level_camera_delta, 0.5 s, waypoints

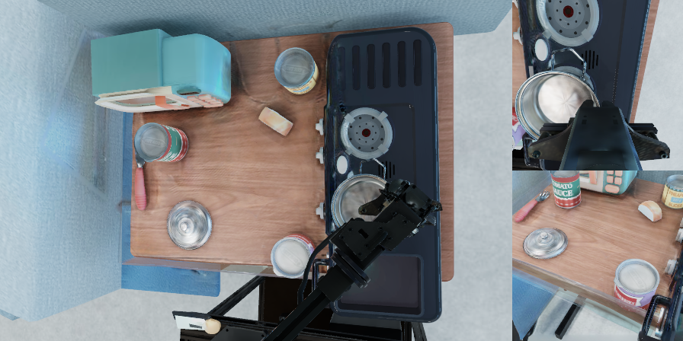R 20 651 -40, 2 100 1, 100 -2 8, 9. Camera 749, -28 96 2, 96 28 0

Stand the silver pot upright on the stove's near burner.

R500512502500500501513
